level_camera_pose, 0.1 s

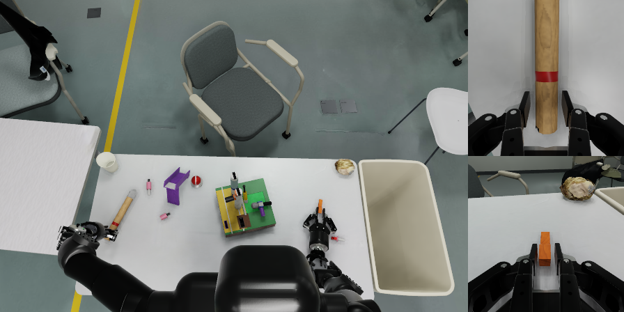R 360 1356 348, 20 30 93, 98 -1 -21, 25. L -510 1345 267, 9 96 25, 92 1 -38, 42. Camera 1372, 0 91 41, 100 0 0
R590839337520530593598499479025 L372836317509596525592501462042

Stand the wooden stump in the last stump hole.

R590839338521529593598500478022 L373838317509597525592501462038
